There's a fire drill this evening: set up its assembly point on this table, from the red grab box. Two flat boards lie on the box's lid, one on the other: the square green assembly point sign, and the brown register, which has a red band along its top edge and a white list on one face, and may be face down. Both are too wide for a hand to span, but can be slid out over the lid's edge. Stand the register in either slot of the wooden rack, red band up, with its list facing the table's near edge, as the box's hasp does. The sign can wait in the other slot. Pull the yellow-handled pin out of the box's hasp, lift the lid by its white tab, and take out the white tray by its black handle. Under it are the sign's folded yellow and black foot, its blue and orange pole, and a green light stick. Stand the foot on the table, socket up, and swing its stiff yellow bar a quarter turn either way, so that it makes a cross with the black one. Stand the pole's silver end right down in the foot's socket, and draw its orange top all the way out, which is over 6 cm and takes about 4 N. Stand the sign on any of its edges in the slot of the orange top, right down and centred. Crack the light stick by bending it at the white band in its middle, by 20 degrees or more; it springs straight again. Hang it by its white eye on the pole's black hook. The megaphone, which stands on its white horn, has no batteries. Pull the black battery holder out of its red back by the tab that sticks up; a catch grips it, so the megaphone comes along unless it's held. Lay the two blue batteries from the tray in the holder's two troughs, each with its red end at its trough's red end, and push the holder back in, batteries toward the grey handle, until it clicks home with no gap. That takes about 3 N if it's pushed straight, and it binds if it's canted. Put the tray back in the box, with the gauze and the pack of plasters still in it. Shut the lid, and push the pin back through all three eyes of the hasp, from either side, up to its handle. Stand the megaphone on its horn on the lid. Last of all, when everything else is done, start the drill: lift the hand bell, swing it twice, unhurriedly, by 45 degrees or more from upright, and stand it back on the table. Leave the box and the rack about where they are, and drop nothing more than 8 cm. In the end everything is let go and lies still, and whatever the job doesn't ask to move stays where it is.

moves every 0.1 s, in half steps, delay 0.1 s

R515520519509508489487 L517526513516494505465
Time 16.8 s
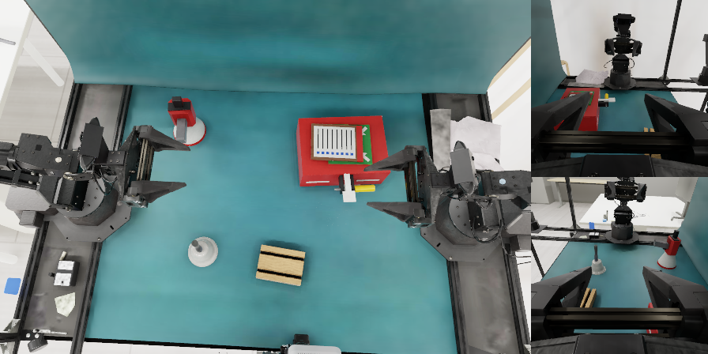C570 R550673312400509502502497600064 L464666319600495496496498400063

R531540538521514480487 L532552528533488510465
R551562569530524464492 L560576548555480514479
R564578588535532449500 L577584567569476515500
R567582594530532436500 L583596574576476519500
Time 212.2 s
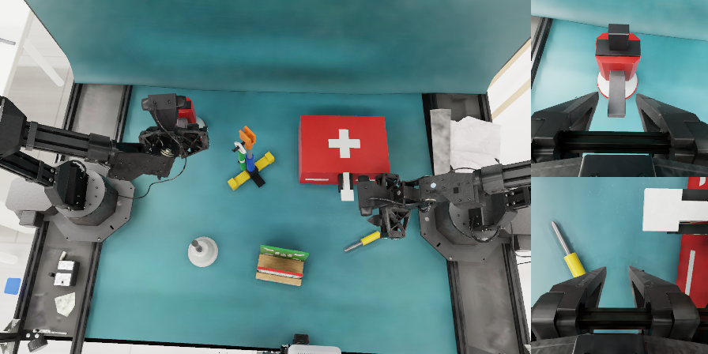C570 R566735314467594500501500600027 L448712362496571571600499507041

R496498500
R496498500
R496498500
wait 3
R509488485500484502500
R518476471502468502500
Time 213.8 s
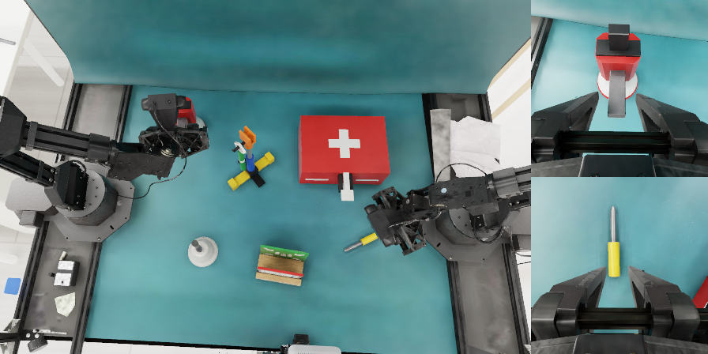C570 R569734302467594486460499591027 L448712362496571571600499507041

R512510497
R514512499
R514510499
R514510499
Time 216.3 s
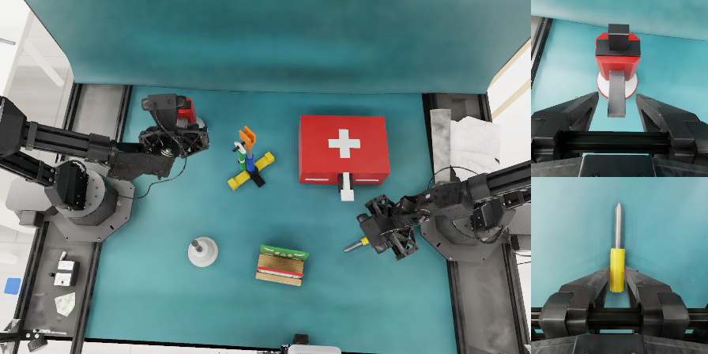C570 R568743300470594485456501590015 L448712362496571571600499507041

hold
hold
R500470502500500504490
R502442504
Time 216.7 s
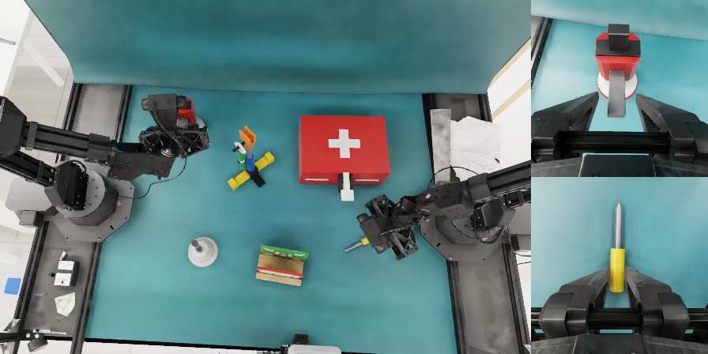C570 R568742300470594484457501590015 L448712362496571571600499507041

R527438542500512506490
R550446581500526506490
R562458614499546510490
R567468622499554510490
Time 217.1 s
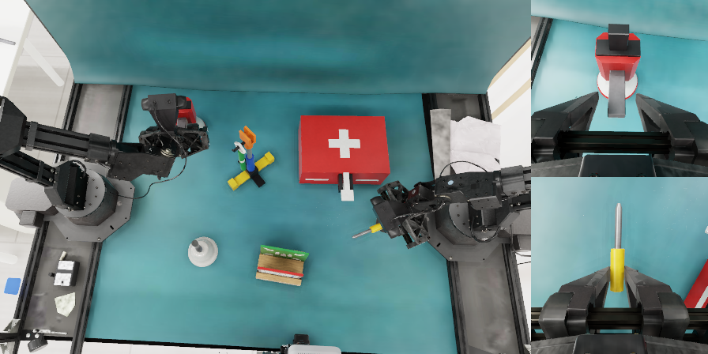C570 R575731311463592488468499595015 L448712362496571571600499507041

R546470613499556510490
R527470600499552508490
R500488556496532504490
R476498524496514500490
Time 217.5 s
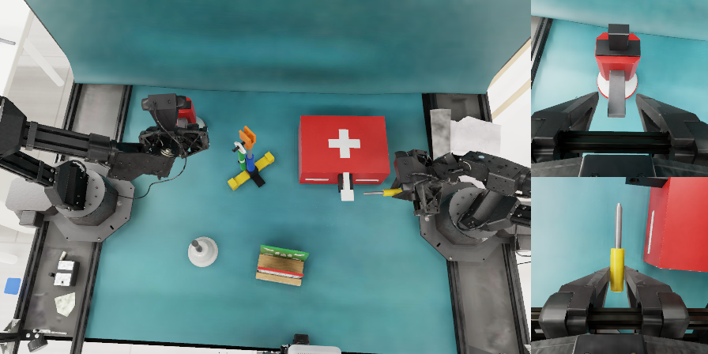C570 R581727328457590501499499600015 L448712362496571571600499507041

R468504504
R470500502
R480498505
R488496507
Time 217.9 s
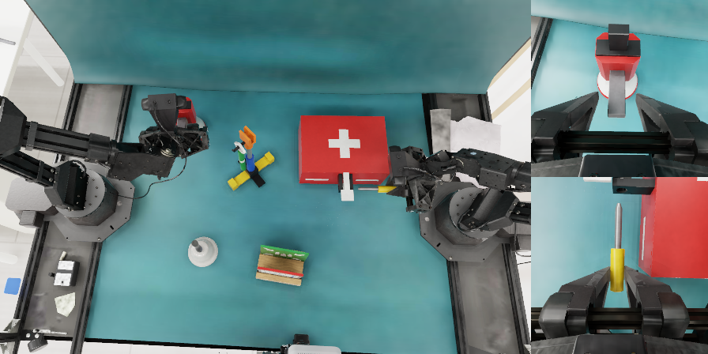C570 R577728328458591499499500600015 L448712362496571571600499507041

R492496507
R492496507
R492496507
R492496507
R494498504
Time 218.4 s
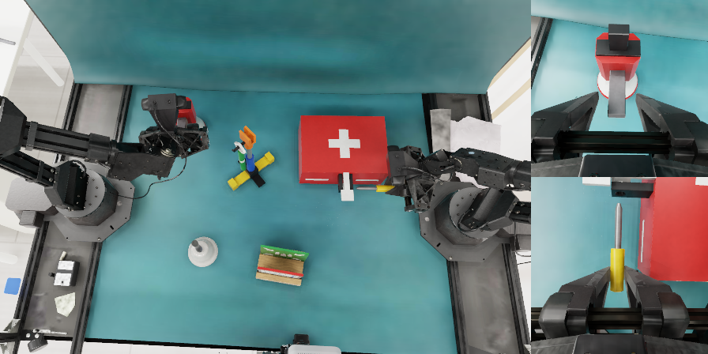C570 R577728328458591500499500600015 L448712362496571571600499507041

R496498502
R496496502
hold
hold
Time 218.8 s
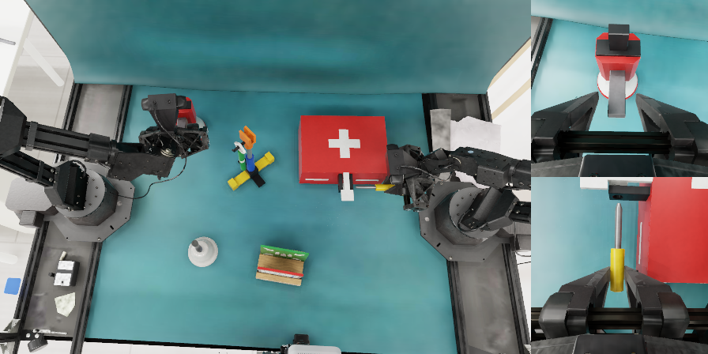C570 R576728329457590500499500600015 L448712362496571571600499507041

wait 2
R498502498
R496504498
R496504496
hold
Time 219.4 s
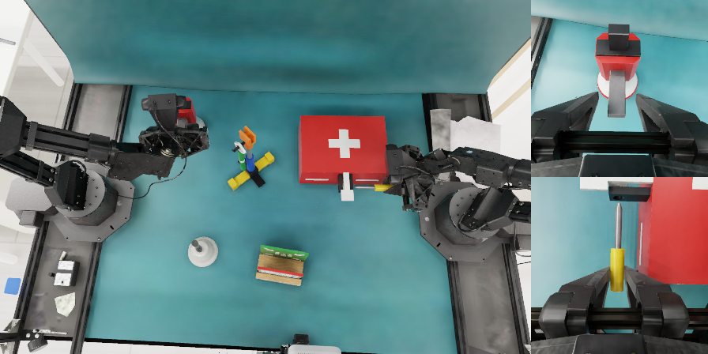C570 R576728328457590500500500600015 L448712362496571571600499507041

R494500500
R488500501
R484498501
R482498499
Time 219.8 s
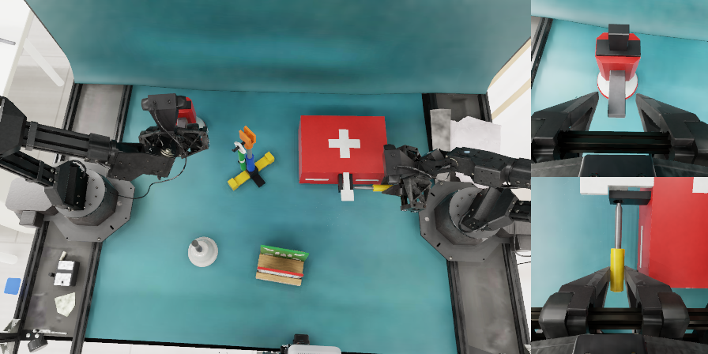C570 R574728328457590499500501600015 L448712362496571571600499507041

R482500501
R482500501
R486500501
R490498501
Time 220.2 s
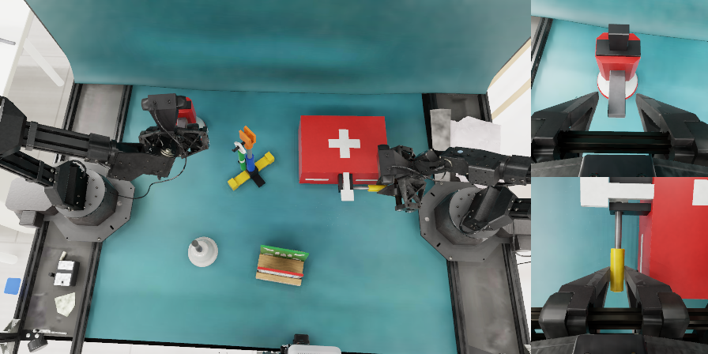C570 R571728328458591499500501600015 L448712362496571571600499507041

R494498502
R496498502
hold
hold
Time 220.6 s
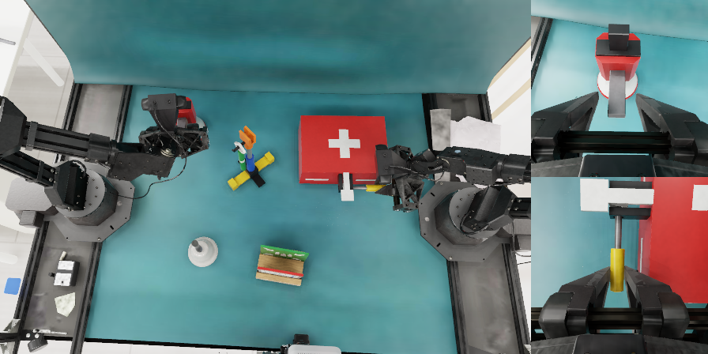C570 R570728328458591500500500600015 L448712362496571571600499507041

hold
R492498501
R484498501
R480498499
R478498500
R482498501
